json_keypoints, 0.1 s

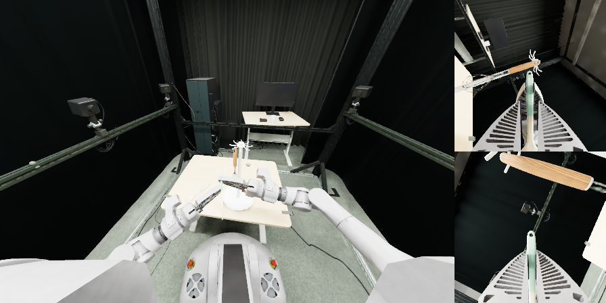R 287 50 322, 23 97 10, 41 0 -91, 13. L 248 63 303, 56 -79 26, -42 0 91, 31. Base. Camera -120 24 732, 84 0 -54, 0 -100 -1
{"right": {"points": [259.0, -66.2, 309.6, 280.0, 49.9, 336.8, 293.6, 49.8, 306.3]}, "left": {"points": [180.3, 156.9, 271.2, 236.8, 62.7, 325.9, 258.3, 62.5, 279.6]}, "base": [0.0, 0.0, 0.000]}

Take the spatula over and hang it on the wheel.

{"right": {"points": [259.2, -66.4, 309.4, 282.9, 49.8, 330.5, 291.1, 49.7, 312.3]}, "left": {"points": [177.0, 159.6, 272.6, 233.3, 64.9, 327.0, 255.5, 65.3, 279.4]}, "base": [0.0, 0.2, 0.000]}
